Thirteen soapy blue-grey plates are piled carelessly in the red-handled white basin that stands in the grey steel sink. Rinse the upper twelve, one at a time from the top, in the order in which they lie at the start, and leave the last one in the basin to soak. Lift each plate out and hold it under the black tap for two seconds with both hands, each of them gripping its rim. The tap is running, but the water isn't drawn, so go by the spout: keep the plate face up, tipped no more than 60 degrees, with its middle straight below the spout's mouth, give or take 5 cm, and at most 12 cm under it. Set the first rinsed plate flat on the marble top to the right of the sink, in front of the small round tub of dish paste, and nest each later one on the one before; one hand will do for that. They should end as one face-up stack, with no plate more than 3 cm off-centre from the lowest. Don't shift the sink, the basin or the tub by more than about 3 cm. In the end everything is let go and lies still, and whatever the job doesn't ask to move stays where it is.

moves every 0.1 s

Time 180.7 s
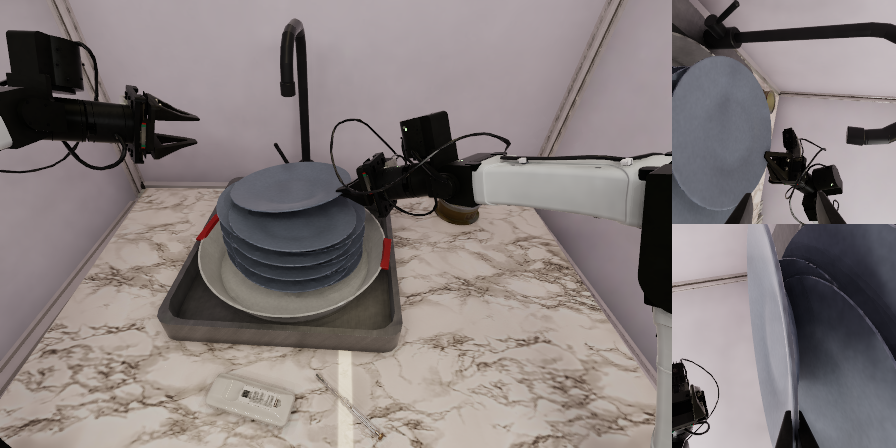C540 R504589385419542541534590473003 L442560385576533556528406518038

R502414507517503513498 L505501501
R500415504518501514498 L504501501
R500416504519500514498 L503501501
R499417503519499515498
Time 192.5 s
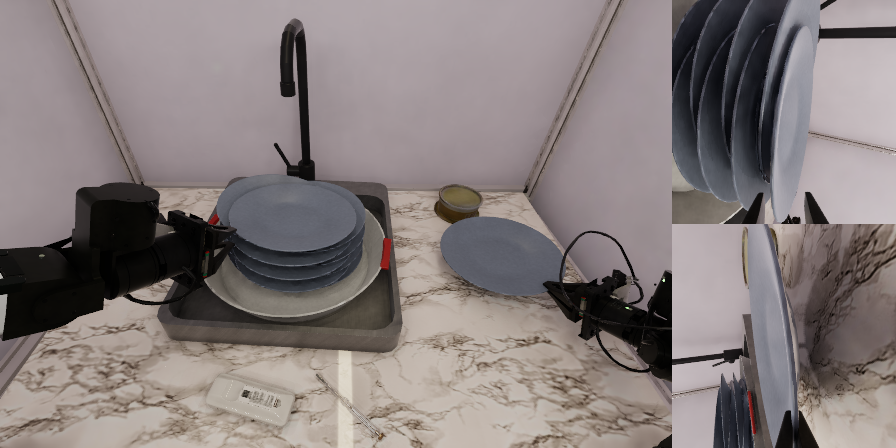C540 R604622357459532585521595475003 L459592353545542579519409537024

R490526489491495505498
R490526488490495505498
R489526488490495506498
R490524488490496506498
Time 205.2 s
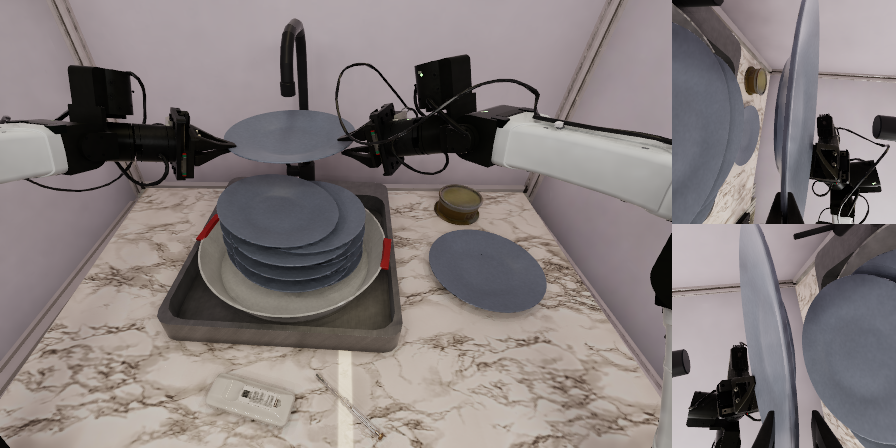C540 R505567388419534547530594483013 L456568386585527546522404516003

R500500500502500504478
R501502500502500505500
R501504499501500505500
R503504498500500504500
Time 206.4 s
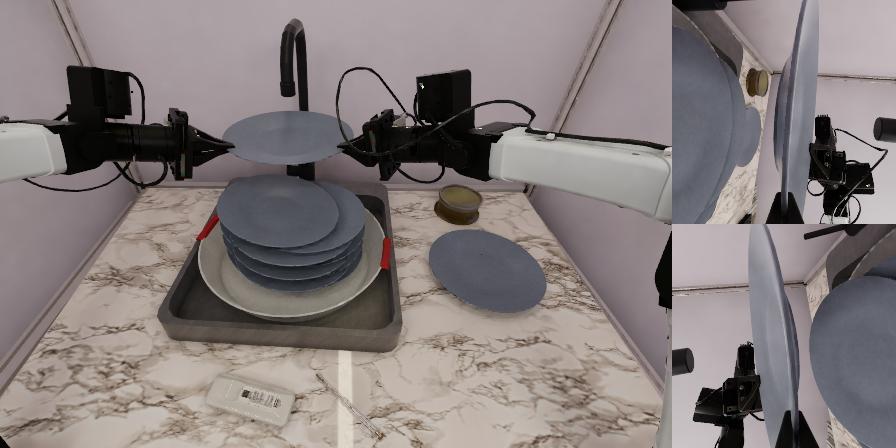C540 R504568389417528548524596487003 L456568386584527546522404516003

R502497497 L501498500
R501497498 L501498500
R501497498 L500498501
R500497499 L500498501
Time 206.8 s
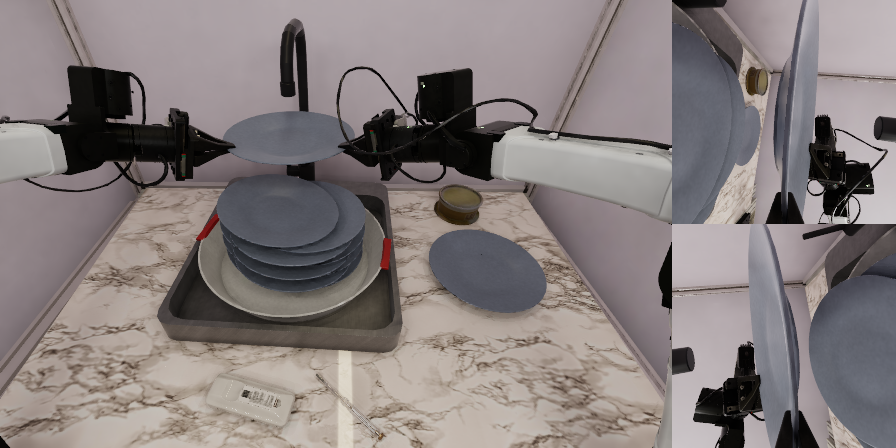C540 R504568389417528548524596486003 L456568386585527546522404517003

R500498499 L499498501
R500498499 L499498501
R500498500 L499498501
L499498501
L499498501
L499498501
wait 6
L500499501501500500522
L500499500501500500522
L495499500500499501518
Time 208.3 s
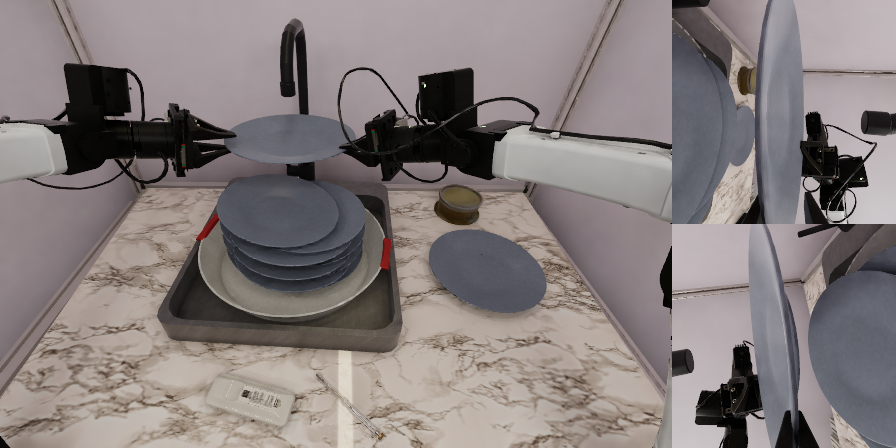C540 R505568388417529547523596482003 L457566386586523545520403512024

R498496501504500499498 L490504499496496503500
R504497498504501499498 L475499497495493505500
R510498496504501499498 L461493494495491507500
R527499492504504499498 L450508488494490513500
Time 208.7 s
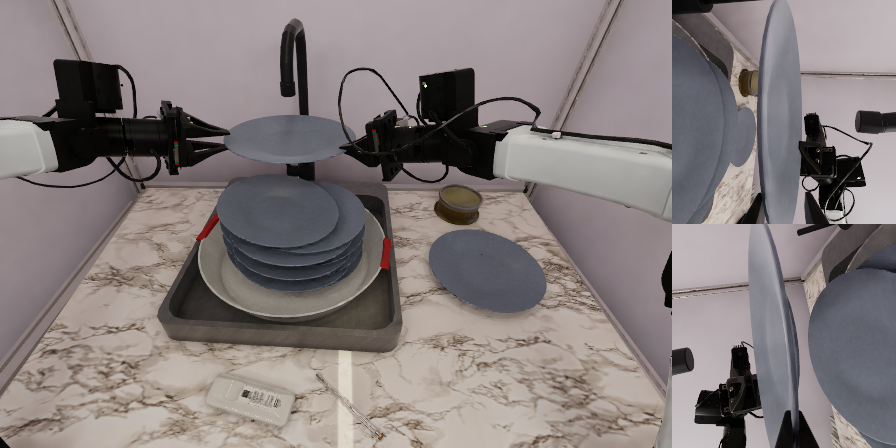C540 R505569387417530547524595482003 L452563385584524548521403511024

R542501486504507499498 L446526482494492517500
R562498482505510500498 L463558478490496519500
R575481481510513503498 L481595477482500519500
R581464480515514505498 L493617481476502517500
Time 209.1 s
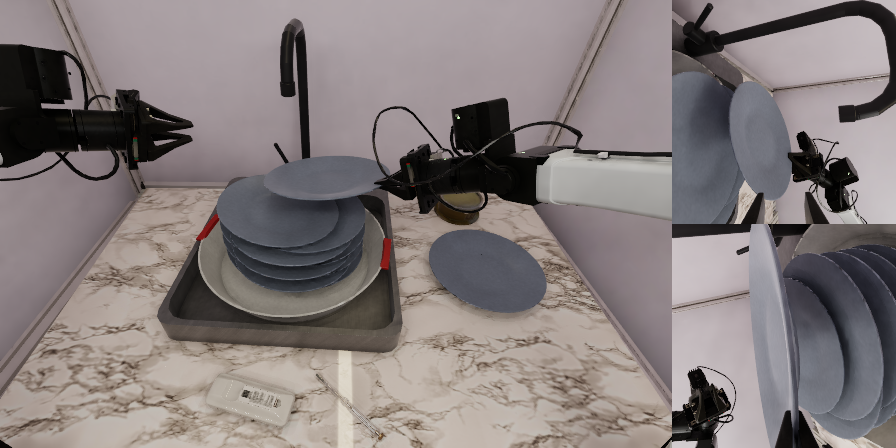C540 R525582379424542549529590468003 L441563381579527554532405501024

R582456479518514506498 L496618485475501514500
R580457480519514506498 L496598489479500511500
R579466480518513505498 L496586492481499509500
R578475479516511504498 L496571494483498507500
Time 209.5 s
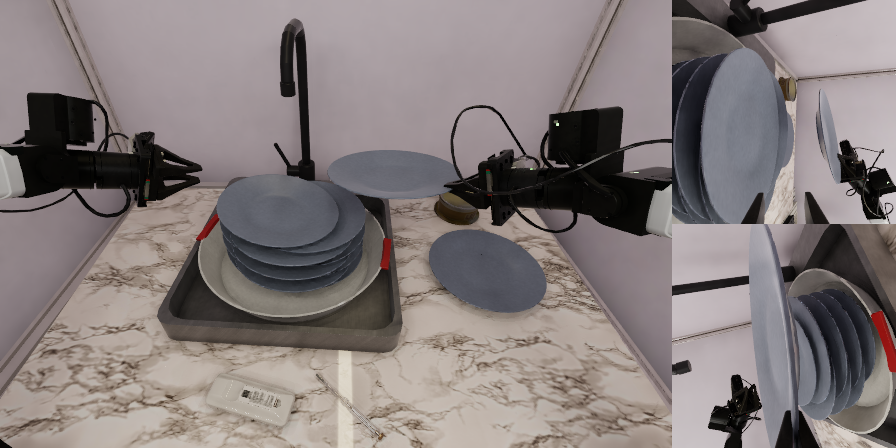C540 R553577370433538564523592468003 L441579379579535551537407506024

R576481477514510503498 L496562494484498506500
R575488476513509502498 L496555494483497506500
R573495473511508501498 L496552493483497506500
R568511474509506500498 L496552493482497506500
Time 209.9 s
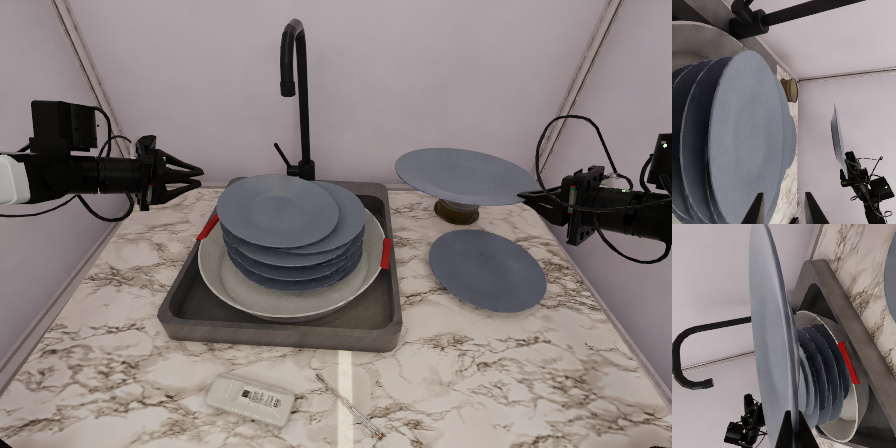C540 R581576362445534576516594470003 L441580380579534551538408504024

R564525476507505499498 L497553492481497505500
R548546482506502499498 L497553491480497505500
R535561487506500498498 L497554491480497505500
R517570495507497498498 L497550491481498505500
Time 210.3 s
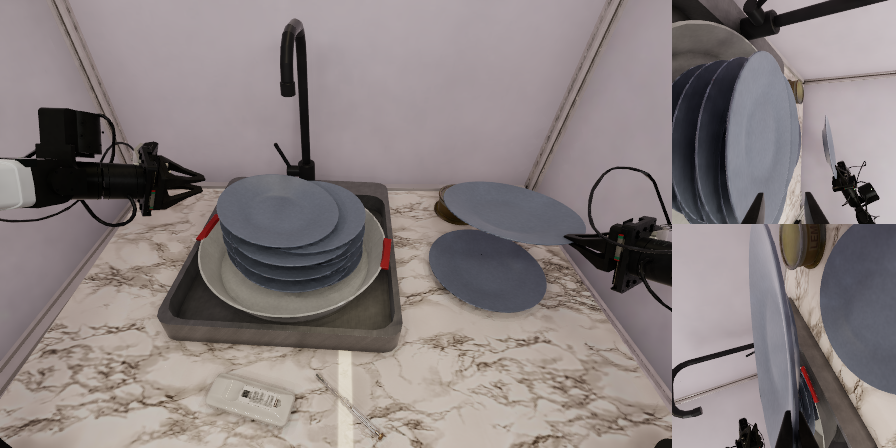C540 R600595354455538581511592463003 L440586380577538551539408508024

R506571504510495497498 L498538490483499504500
R502564511512495496498 L499523489487500503500
R502554514515496494498 L500512489491500501500
R502535515518496493498 L501506491494500500500
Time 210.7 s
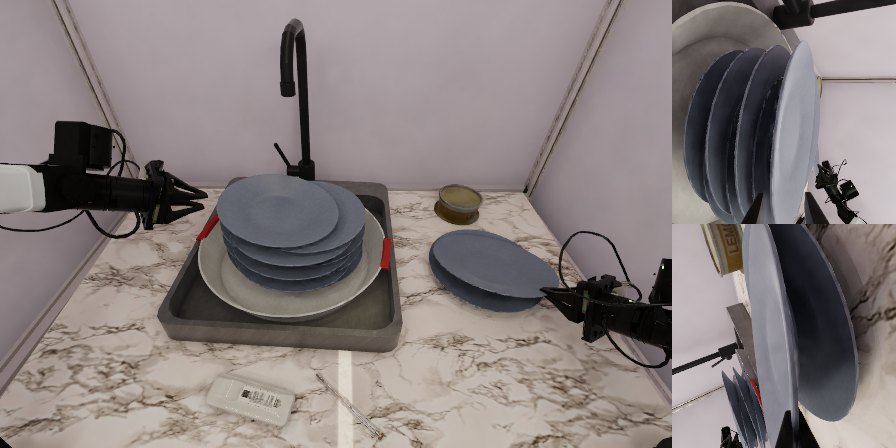C540 R600623353453543577510589456003 L440593379575545548542411517024

R502520516521496492498 L501502494496500500500
R502515511516498495498 L500500495
R500514505511499496498 L500498497
R500510501508500498498 L500496499
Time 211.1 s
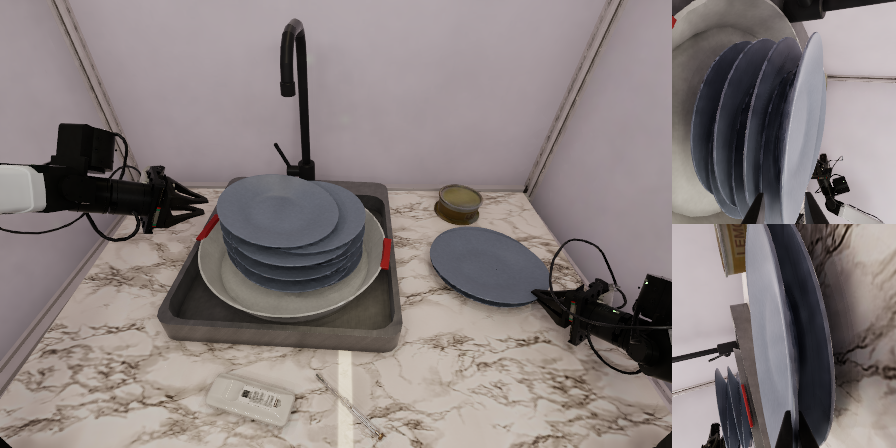C540 R601629357452535581515594468003 L440595377575547546542412521024

R499509499505501499498 L500495500
R499506498503501499498 L500495500
R499505497 L500495500
R499504496 L500495500
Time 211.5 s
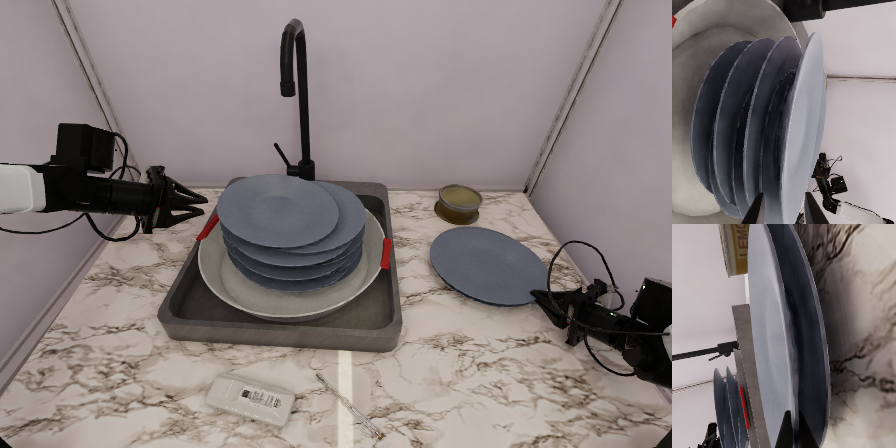C540 R601630358453533582516594471003 L440595377575547546542412521024

R499504496 L500496500
R499504496 L500497501
R499504496
R499503496
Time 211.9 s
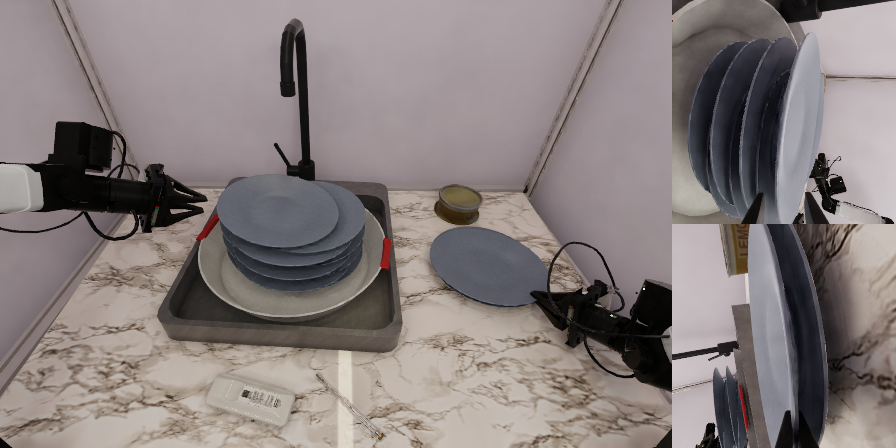C540 R601630357453533582516595472003 L440594377575547546542412520024

R500503498
R500502498
R500502499
hold
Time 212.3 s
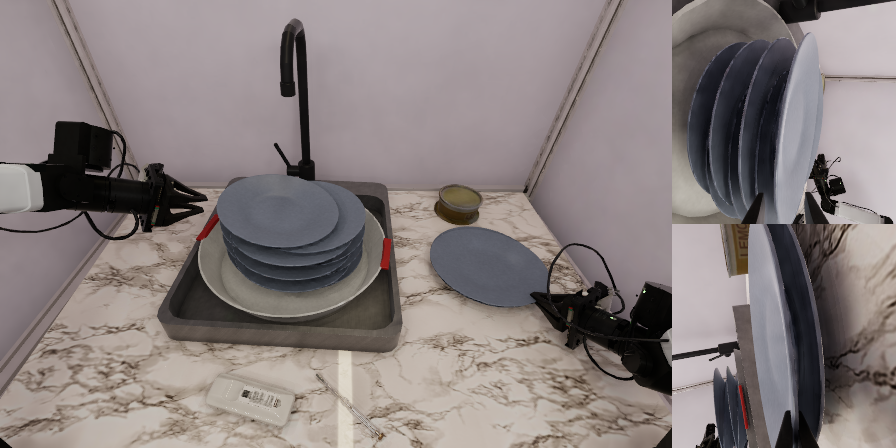C540 R601630357453532582516595472003 L440594377575546547542412520024

hold
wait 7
R501501500499500500522 L502502500
R501501499499500500522 L503503499499501500500
R500501500498500499518 L507505499498502500500
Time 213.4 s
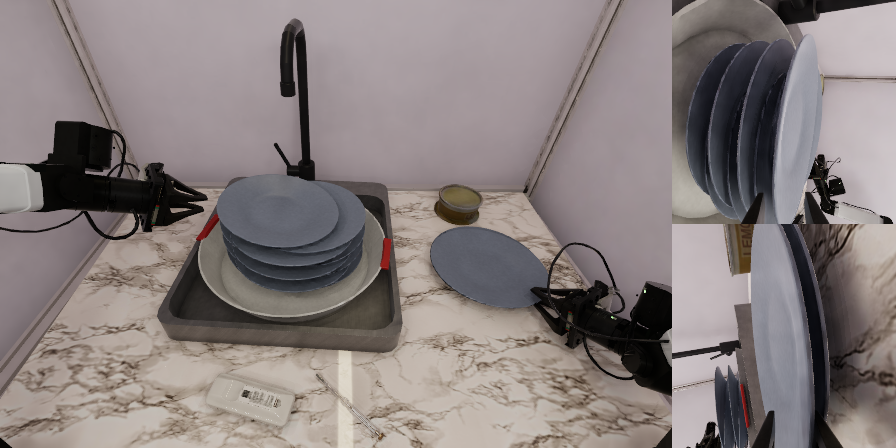C540 R601630357453531583516595473023 L440594377575546547542411519024

R499503500495500499500 L512508498498504500500
R500502500489500496500 L517510498497505500500
R500501501485500493500 L519513498496505500500
R499500501478500488500 L519512500497505500500
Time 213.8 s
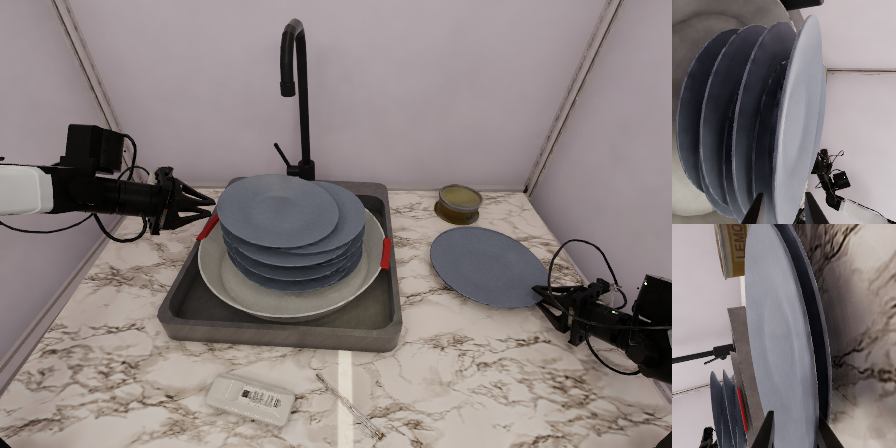C540 R601629357455539581519592466023 L444596376577547543543412520024

R498502500473499485500 L518508501498505500500
R498504498470499484500 L514504503499504500500
R499505495469499484500 L511501504499503500500
R504503484476499488500 L507498505
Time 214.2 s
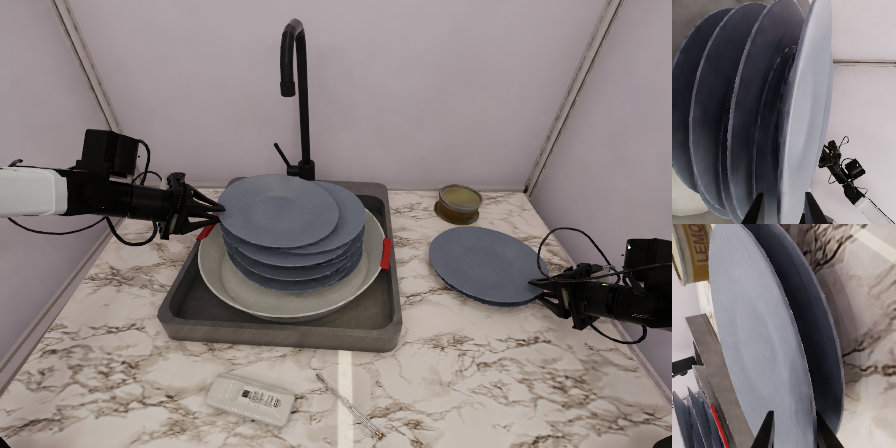C540 R601628359462563568531578445023 L448598376578548539544412520024

R509497475484499492500 L504498505
R511492472492499495500 L503499504
R511489476497499497500 L503500503
R508491483 L503499503
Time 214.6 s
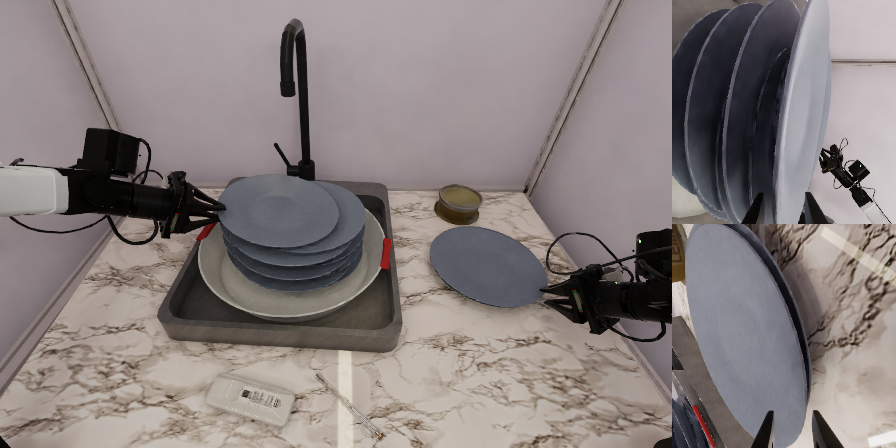C540 R604626353467570563534571438023 L448598376578548539544412520024

R504496486498497499500 L503499503
R499499489498497500500 L502500503
R497499492499497501500 L502501501
R497497495500497501500 L501502499
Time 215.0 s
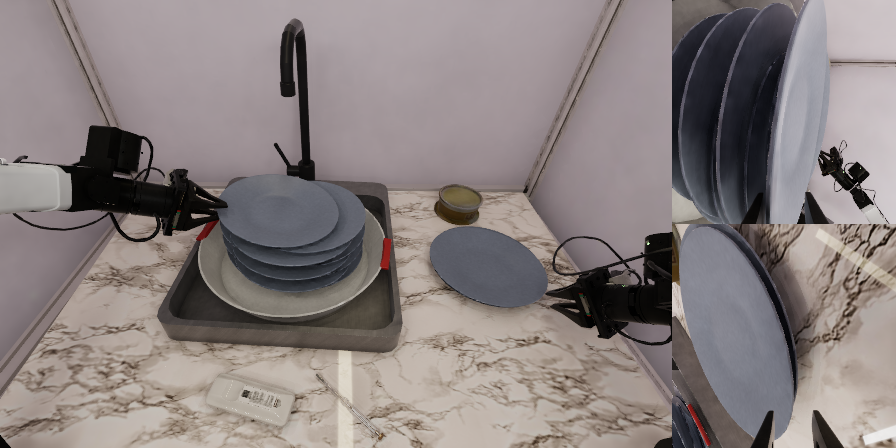C540 R605626351467572561535569437023 L448598377578548539544412519024

R497497496500497501500 L501501498
R497497496500497501500
R497496497500497501500
R497496498
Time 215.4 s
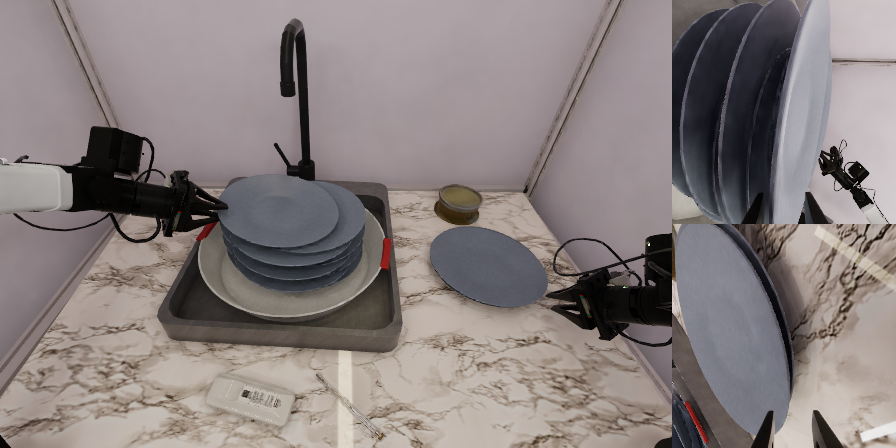C540 R605626350466572560536569437023 L449598377579549538544413520024

R498496500
R499496501
R500497502
R501497503
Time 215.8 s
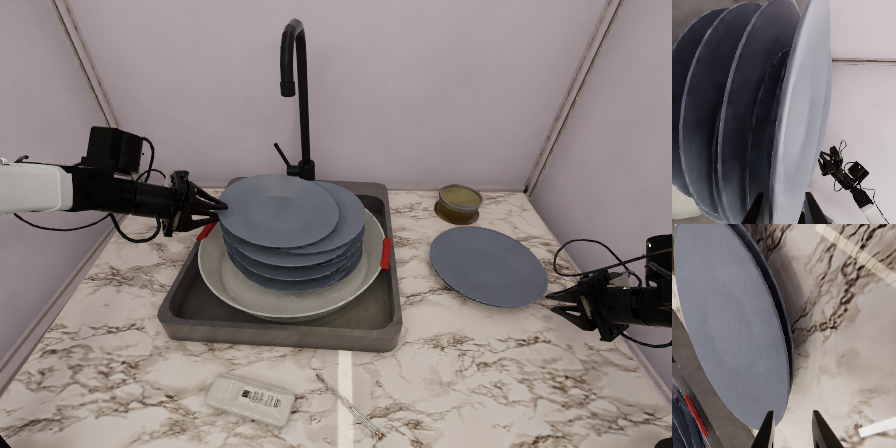C540 R604626349465572559536569437023 L449598377579548538544413520024

R501497503
R501497503
R501497503
R501498503
R501499502
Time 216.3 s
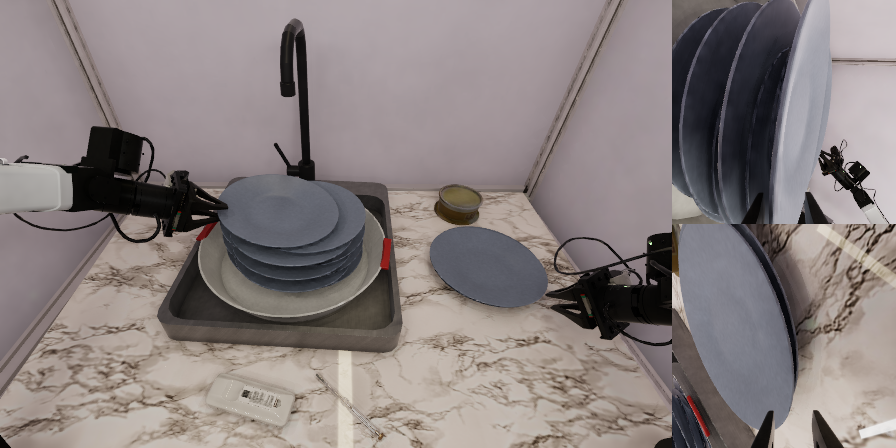C540 R604625350465572560536570438023 L449598377579548538544413520024

hold
hold
hold
R500496500501500501515 L500499500501500500476
R500490500501500501515 L500499500501500500476
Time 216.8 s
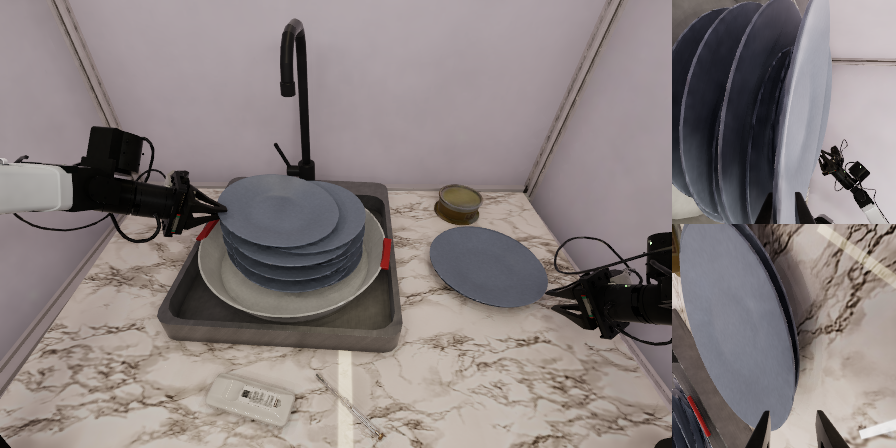C540 R605625350465572560536570438032 L449598377579548538544412520008

R500474500502499501510 L500499500501500500488
R500460500502498502500 L499502500
R499440499503497503500 L499502500
R497429495502496504500 L499502500
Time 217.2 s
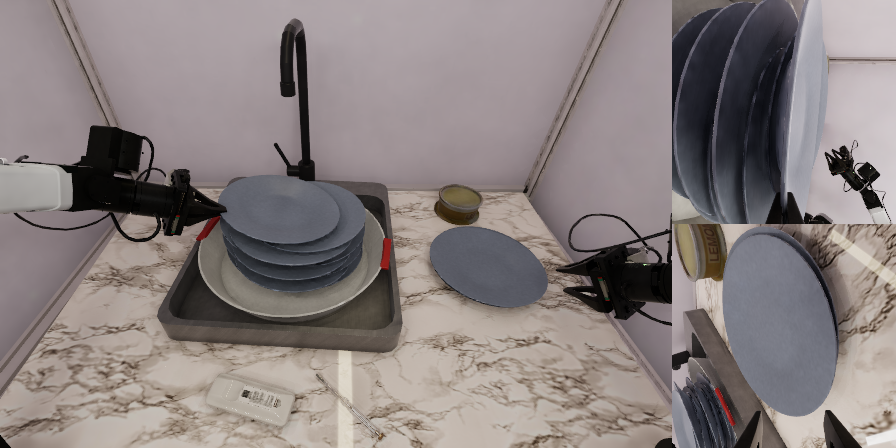C540 R606610353465567565537574443037 L449597377579547538543412519003

R487424494501493506500 L499498500
R477424493500492507500 L499494500
R453441500499489509500 L500479501501499500498
R434457507499487510500 L501464502502499499498
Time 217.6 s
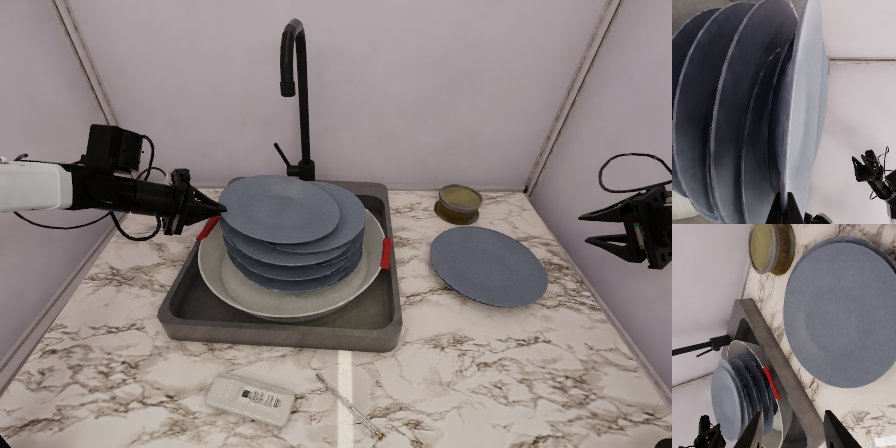C540 R601584356458561568539579453037 L449597377579548538544412520003

R416473514500486512500 L508447511504497492498
R415479521501488513500 L515431520507496484498
R420478531503492512500 L520422526510495479498
R424476540505494511500 L523415529513496476498
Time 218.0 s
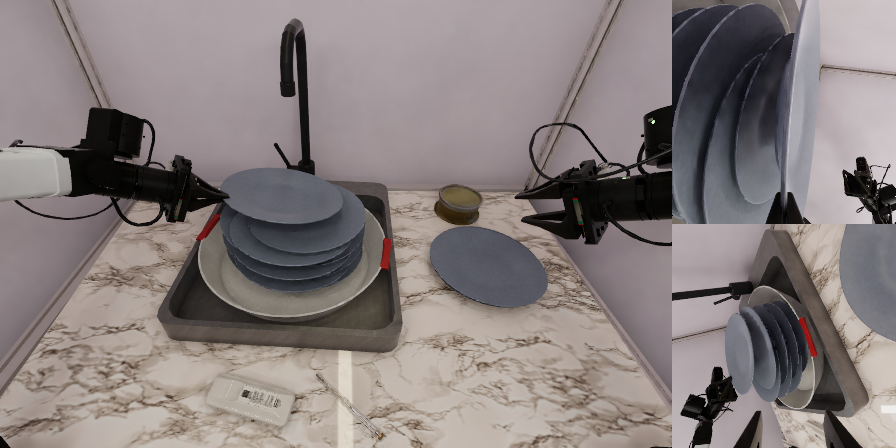C540 R572576359439554558539584462037 L452589380579545540537411528003

R425473545508495510500 L519419525515498480498
R424471545510495510500 L514426519515500484498
R423470545510495510500 L509439512513501488498
R422469544511495510500 L507449508512502491498
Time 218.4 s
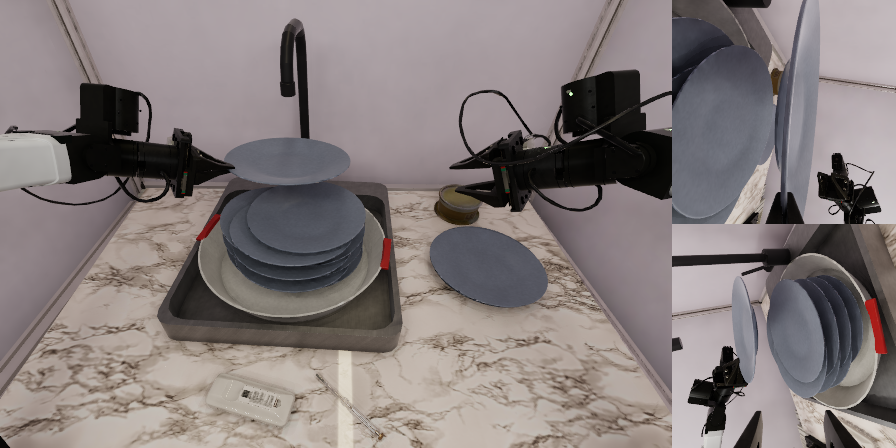C540 R547569369428545553535589472037 L454578385581536546527407526003

R426470543510496509500 L506458506512503493498
R429473542509497509500 L506461505512504493498
R441480538507499507500 L506463504512504494498
R452486534505501505500 L505464504512504494498
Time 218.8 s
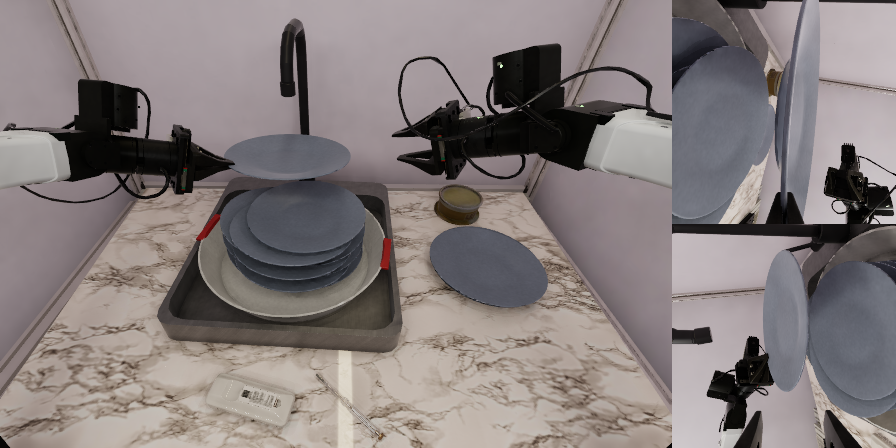C540 R525561379421535550530594482037 L454577385581536546525407527003

R466494527503502503500 L506465504512504494498
R475496523502503502500 L506465504512504494498
R483500518501504501500 L505466503512504495498
R487502514500504501500 L504472503511503496498
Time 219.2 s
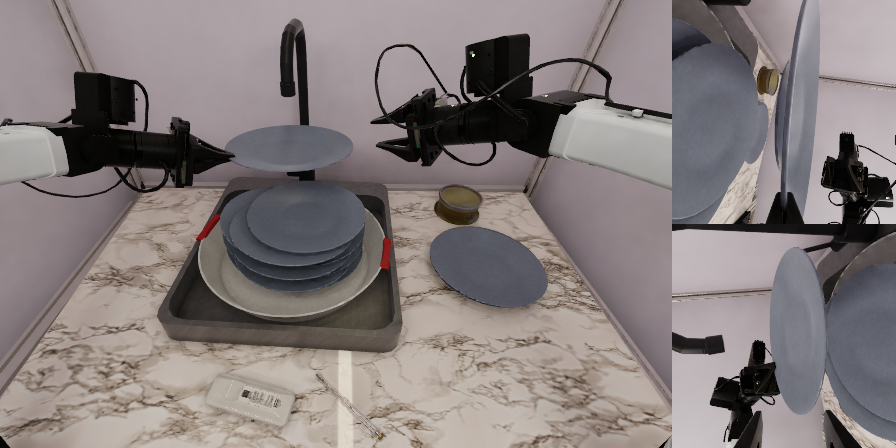C540 R518559384420533550529595484037 L455572385583531545523405523003

R491505510500504500500 L502480503509502497498
R493506508499503500500 L501488502507500498498
R495507507 L499493502505499499498
R495507507 L499496502503499500498
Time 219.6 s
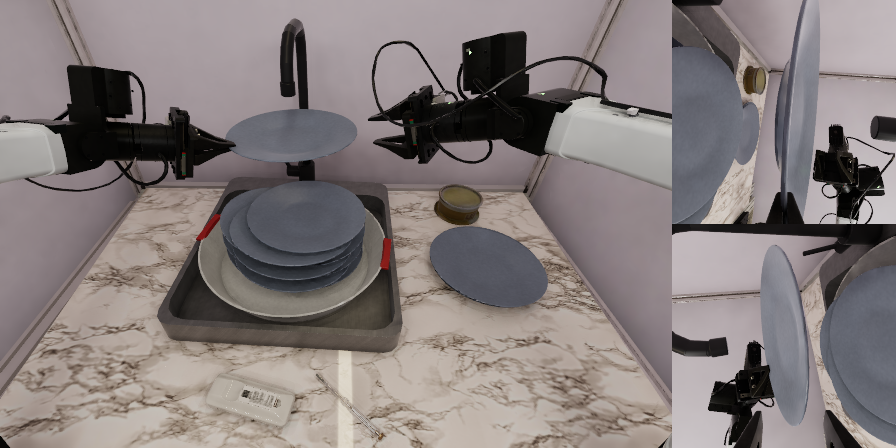C540 R518558385420532551528595485037 L456567386585526546521404516003

R495508507
R495509507 L498503500
R496508506 L498503500
R497505503 L498503500
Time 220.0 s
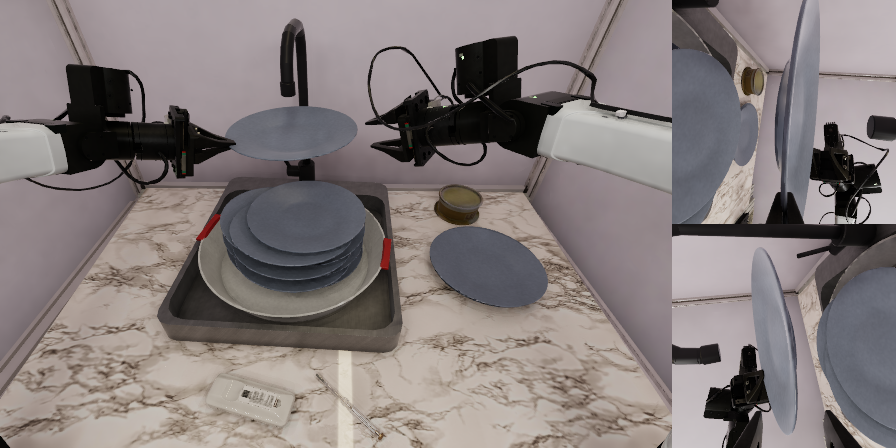C540 R517561386421534551529594482037 L456567386585525546521403515003

R499500502 L498503500
R500497501 L498503500
R500497500 L498503500
R500497500 L498503499
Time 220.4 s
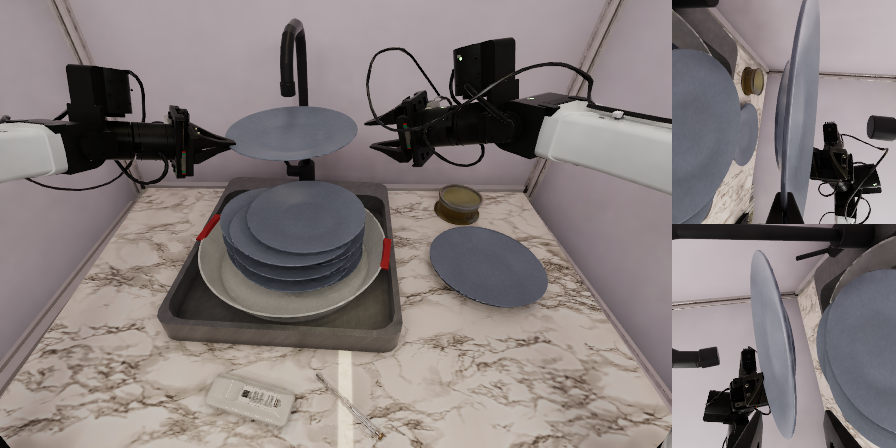C540 R516561386422534552528594482037 L456567386585525546521403515003

R500498500 L499503500
L499503500
L499503499
L499503499
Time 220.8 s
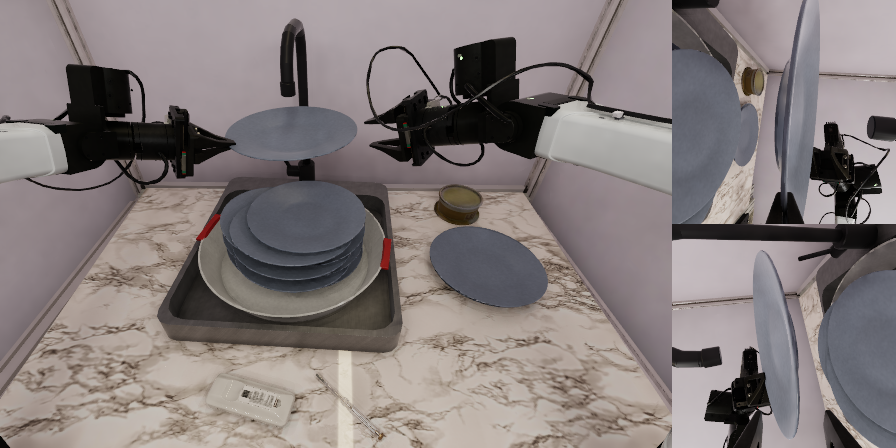C540 R516560387422533553528594483037 L456567386585526546521403515003

L499502499
L499502499
hold
hold
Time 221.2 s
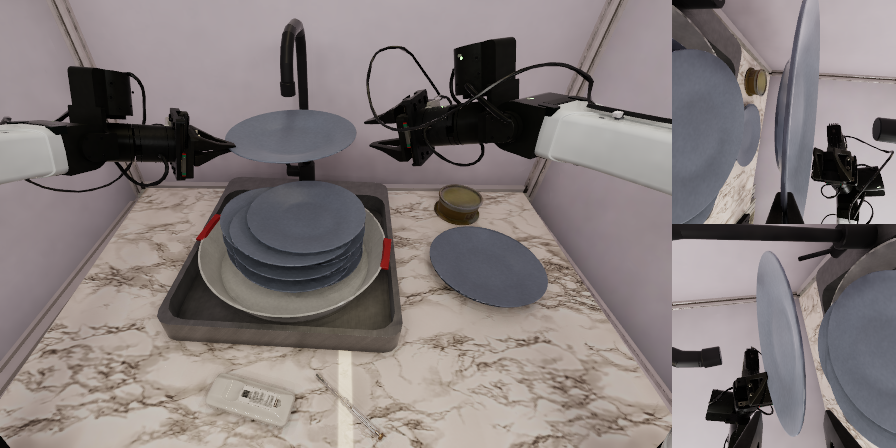C540 R516560387422533553528594483037 L456568386585527546522404516003

L500498499
L500497499
L500497500
R498501500 L500497500
R497502500 L500497500
R493505501500499500500 L500497500
R489507502 L500497500
R483511503499497499500 L500497500
R479516505498497499500 L500497500
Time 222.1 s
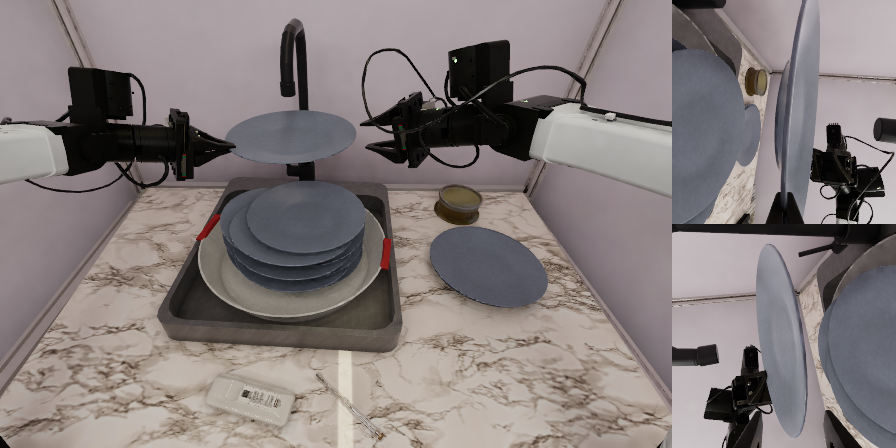C540 R514562387421533551528594483037 L456569386585527546522404516003

R477517507498497499500 L500497500
R477516506498497499500 L500498500
R480511506499497499500 L500498500
R482508505 L500498500
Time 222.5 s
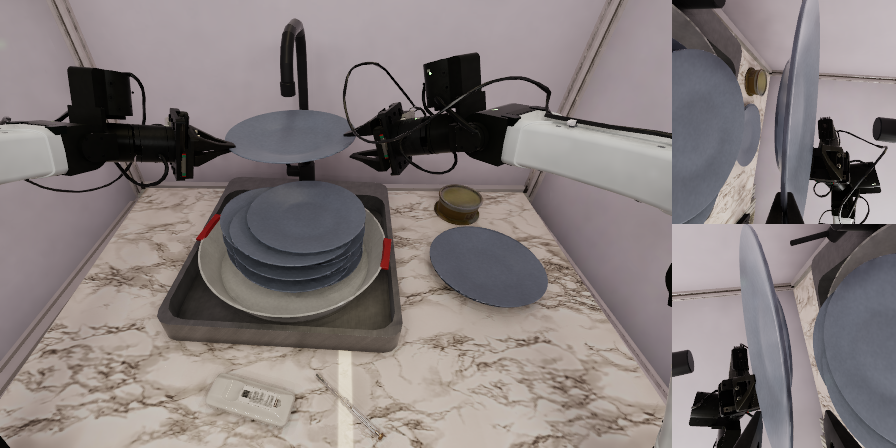C540 R507567388420535548530594482037 L456568386585527546522404516003

R487506504
R490506502499499499500
R493504502
R496502503
